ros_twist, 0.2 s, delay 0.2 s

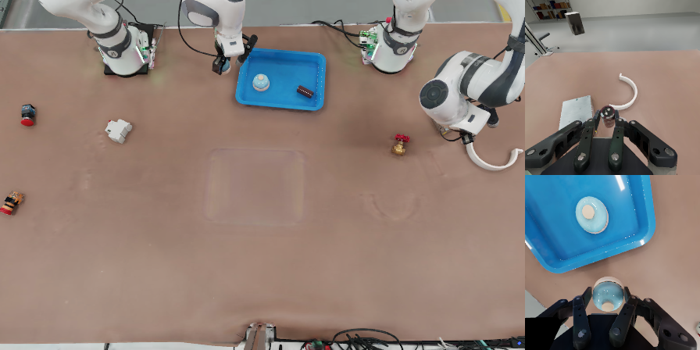R 76 -131 75, -9 -21 -97, 91 -42 0, 64. L 384 692 123, -9 70 -71, 100 8 -4, 29. Camera 864 33 1039, -34 -1 -94, 0 100 -2

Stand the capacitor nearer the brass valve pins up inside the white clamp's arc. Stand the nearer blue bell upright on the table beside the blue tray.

right_twist: {linear: {x: 0.000, y: 0.000, z: 0.000}, angular: {x: 0.00, y: 0.00, z: 0.00}}
right_gripper: {position: 0.025}
left_twist: {linear: {x: 0.041, y: 0.067, z: -0.013}, angular: {x: 0.16, y: 0.06, z: 0.11}}
left_gripper: {position: 0.000}
